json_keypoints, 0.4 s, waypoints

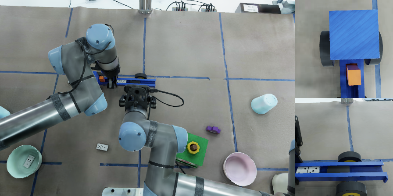R 487 9 56, 70 -2 -72, -3 -100 0, 68. L 549 118 43, 0 0 -100, 100 -2 0, 33. Camera 195 -22 807, 35 0 -94, 2 -100 1
{"right": {"points": [403.0, 11.3, 142.2, 488.2, 52.7, 56.4, 485.3, -35.0, 56.2]}, "left": {"points": [549.9, 117.8, 163.2, 576.0, 117.3, 43.1, 522.7, 118.4, 43.3]}}

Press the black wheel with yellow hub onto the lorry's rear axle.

{"right": {"points": [398.6, 11.6, 145.6, 483.9, 52.4, 59.9, 480.9, -34.7, 59.7]}, "left": {"points": [549.9, 117.9, 163.0, 559.4, 117.9, 43.0, 539.3, 118.3, 43.1]}}
